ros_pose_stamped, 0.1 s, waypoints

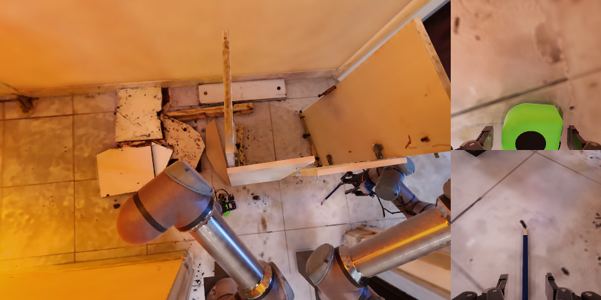R 335 -416 67, -26 35 -90, 80 59 0, 45. L 286 178 25, -9 -26 -96, 94 -34 0, 87. Camera 406 214 1241, 14 -6 -99, -9 -99 5
right_pose: {position: {x: 0.3349, y: -0.4162, z: 0.0668}, orientation: {x: -0.439, y: -0.870, z: -0.102, w: 0.200}}
right_gripper: {position: 0.0451}
left_pose: {position: {x: 0.2863, y: 0.1781, z: 0.0250}, orientation: {x: 0.809, y: 0.570, z: -0.113, w: 0.083}}
left_gripper: {position: 0.0870}

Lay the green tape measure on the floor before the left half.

right_pose: {position: {x: 0.3354, y: -0.4167, z: 0.0668}, orientation: {x: -0.439, y: -0.870, z: -0.102, w: 0.199}}
right_gripper: {position: 0.0447}
left_pose: {position: {x: 0.2891, y: 0.1858, z: 0.0491}, orientation: {x: 0.812, y: 0.567, z: -0.113, w: 0.082}}
left_gripper: {position: 0.0876}
